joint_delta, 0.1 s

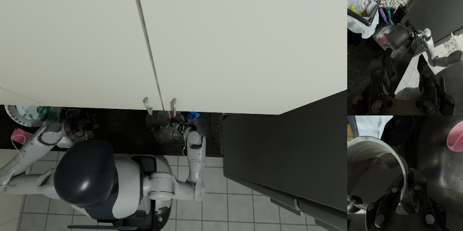R joints -99 -48 112 -116 13 14 65, 382 -255 263, 53 73 -44, 1 -52 -86, 6. L joints 118 -8 -126 -136 -40 -13 -31, 321 110 475, 32 -93 -19, -64 -36 68, 46. Camera 158 -301 1424, 22 1 -98, 4 -100 0

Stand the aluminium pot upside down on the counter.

R496467506500529519491494 L525627559496496439653499
